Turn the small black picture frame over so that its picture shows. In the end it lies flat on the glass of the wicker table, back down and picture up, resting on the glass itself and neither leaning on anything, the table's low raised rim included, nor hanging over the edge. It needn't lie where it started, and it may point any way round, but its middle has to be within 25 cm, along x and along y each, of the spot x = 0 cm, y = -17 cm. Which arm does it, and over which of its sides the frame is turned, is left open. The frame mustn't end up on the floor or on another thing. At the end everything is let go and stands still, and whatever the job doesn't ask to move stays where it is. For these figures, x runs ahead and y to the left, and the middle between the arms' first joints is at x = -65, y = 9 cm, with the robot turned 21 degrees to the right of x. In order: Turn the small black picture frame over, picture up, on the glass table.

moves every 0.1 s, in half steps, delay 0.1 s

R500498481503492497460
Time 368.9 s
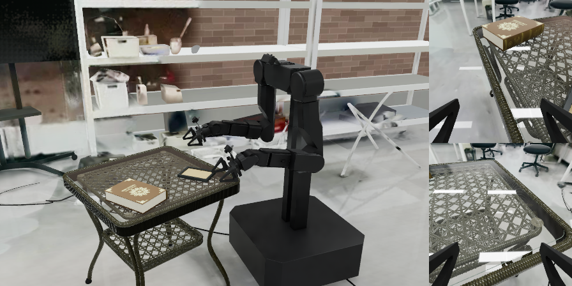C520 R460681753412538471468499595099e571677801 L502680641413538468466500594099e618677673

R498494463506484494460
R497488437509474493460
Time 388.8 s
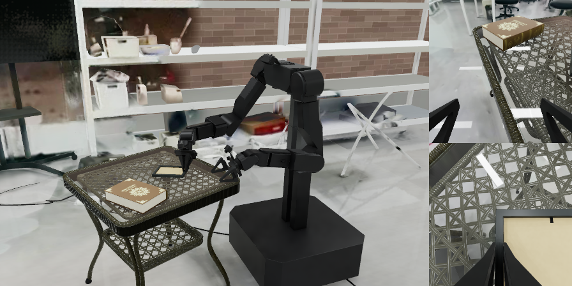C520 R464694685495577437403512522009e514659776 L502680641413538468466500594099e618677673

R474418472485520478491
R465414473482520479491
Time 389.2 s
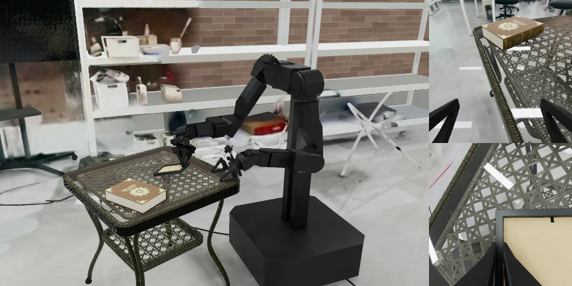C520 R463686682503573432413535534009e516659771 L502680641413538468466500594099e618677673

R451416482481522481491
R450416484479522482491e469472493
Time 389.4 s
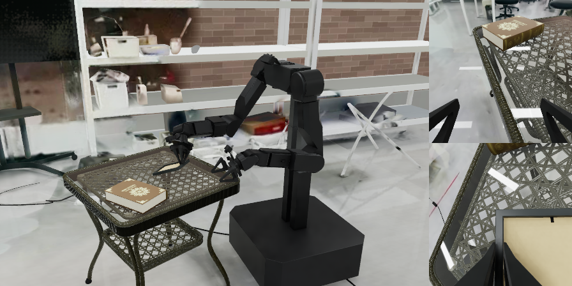C520 R461682681506570429420546539009e515658768 L502680641413538468466500594099e618677673

R446416489479522482491e464468500
R446424497483518488491
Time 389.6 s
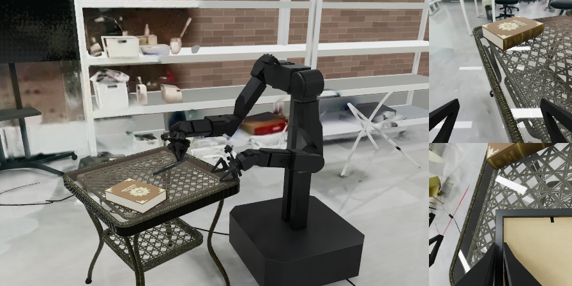C520 R459677678507563423430559541009e514657767 L502680641413538468466500594099e618677673

R438424507479522486491
R435420511478524484491
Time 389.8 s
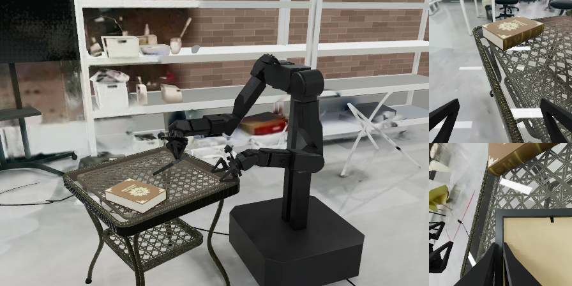C520 R456675678508559420438566543009e513656766 L502680641413538468466500594099e618677673

R436424511476522485491e472476507
R442424509473522486491e473478510
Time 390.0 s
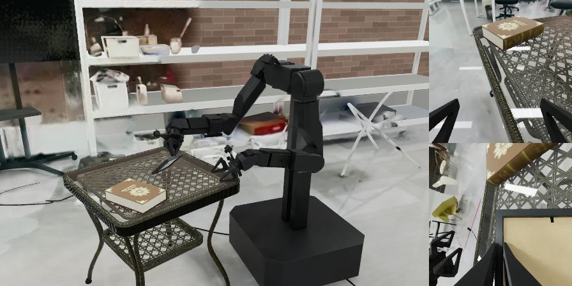C520 R451671680507552415449575542009e512656766 L502680641413538468466500594099e618677673

R441436521479522488491
R436434530479524488491
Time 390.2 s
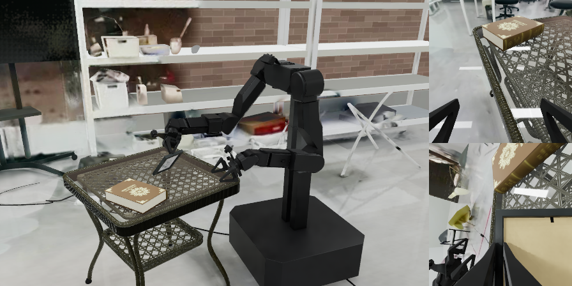C520 R449668679506545411459582539009e512655766 L502680641413538468466500594099e618677673

R432434535475526487491
R437438535472524488491
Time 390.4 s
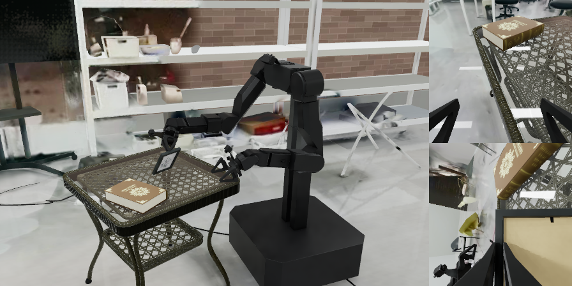C520 R445666682502538408469588536009e512655767 L502680641413538468466500594099e618677673

R442442539472524490491e489494517
R443446541474526491491e493498519
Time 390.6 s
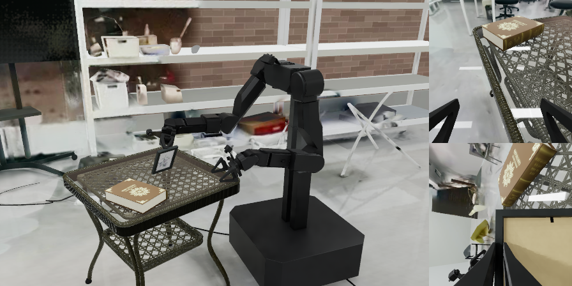C520 R441664684498529404479593529009e512656767 L502680641413538468466500594099e618677673

R448456551477524494491
R451458555471524492491
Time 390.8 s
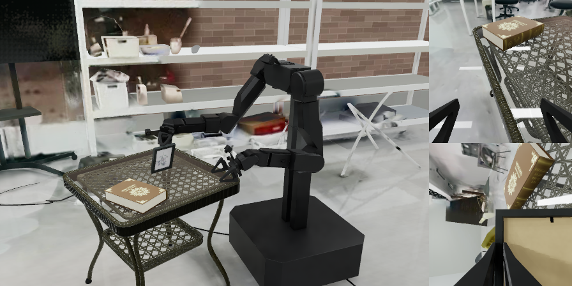C520 R438662687492522403487597523009e512656768 L502680641413538468466500594099e618677673

R456466557471526492491
R458468557471526492491
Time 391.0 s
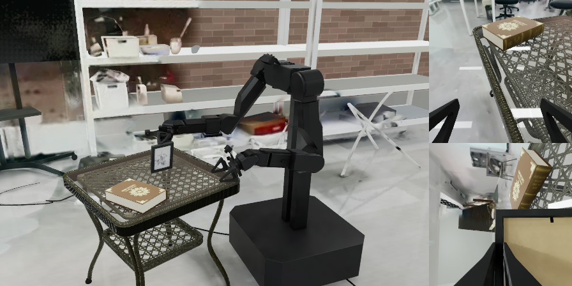C520 R435661691485513402495599514009e514658769 L502680641413538468466500594099e618677673

R465468557469524493491
R465470557470524494491
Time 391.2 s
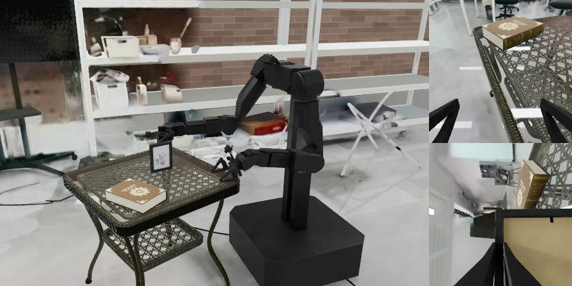C520 R432662697478504403501600504009e517660770 L502680641413538468466500594099e618677673

R472474556469524493491
R479476554468524495491
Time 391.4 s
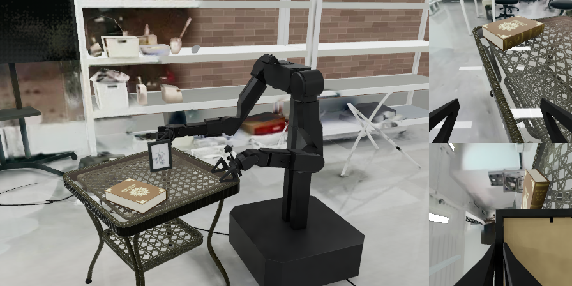C520 R430662702470495405506600493010e519662770 L502680641413538468466500594099e618677673

R486484552467524497491e528520506
R486486552469524497491e524518509
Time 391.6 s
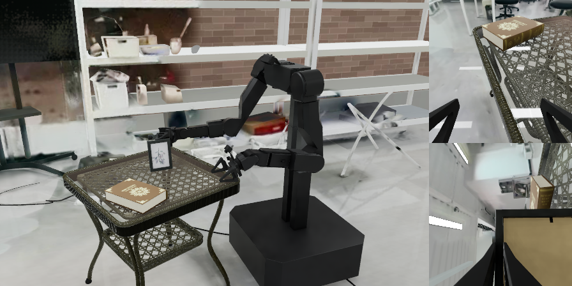C520 R429662707463485408509598480009e523664770 L502680641413538468466500594099e618677673

R489486536485514501491
R486486533489512500491
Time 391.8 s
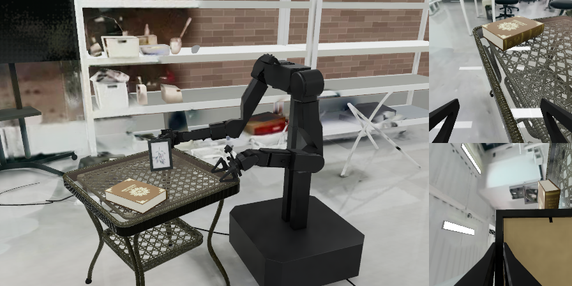C520 R429663711457478413510595471009e526666771 L502680641413538468466500594099e618677673

R488488534485514501491
R490492533483514500491
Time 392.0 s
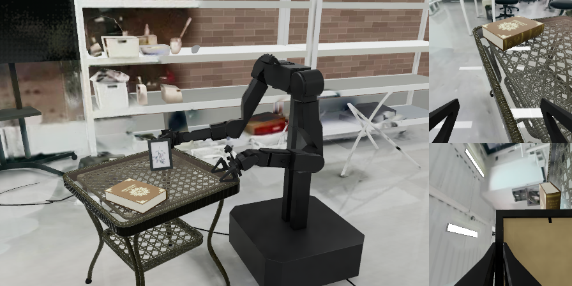C520 R428664713454475415510594467009e527667771 L502680641413538468466500594099e618677673

R491488518489510500491
R492490510497504503491
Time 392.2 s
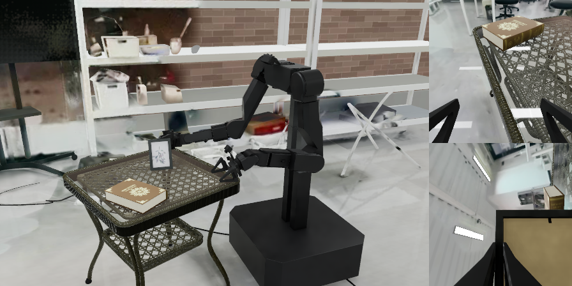C520 R428665716450471418509592462009e528668770 L502680641413538468466500594099e618677673

R490494509e489496517
R489500513e488496521
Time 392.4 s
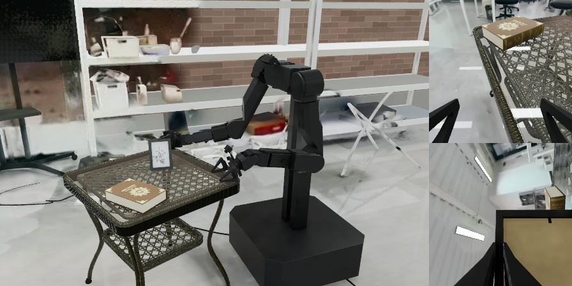C520 R429665716450469419509591460009e528668770 L502680641413538468466500594099e618677673

R490496509
R488500515
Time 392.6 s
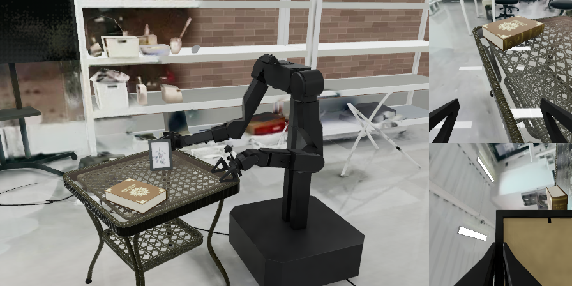C520 R429665716450468420508591459009e528668771 L502680641413538468466500594099e618677673

R488504517
R487506519
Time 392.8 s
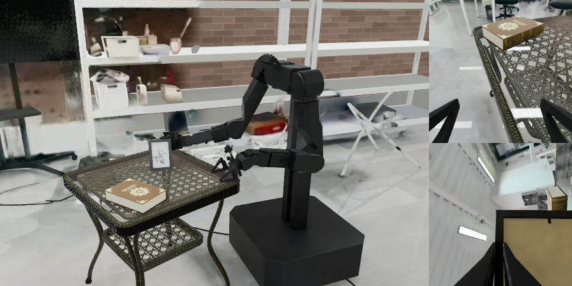C520 R429666716450467420508591458009e528668771 L502680641413538468466500594099e618677673

R486504514
R487504512
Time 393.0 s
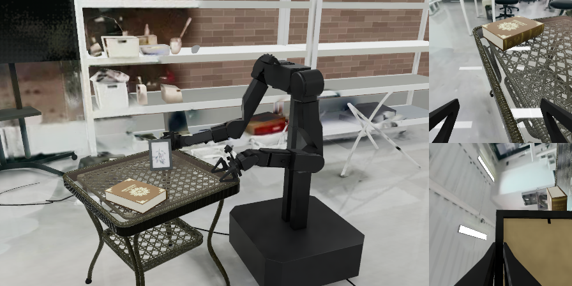C520 R429666717450467420507591458009e528667772 L502680641413538468466500594099e618677673

R487502512
R487502512
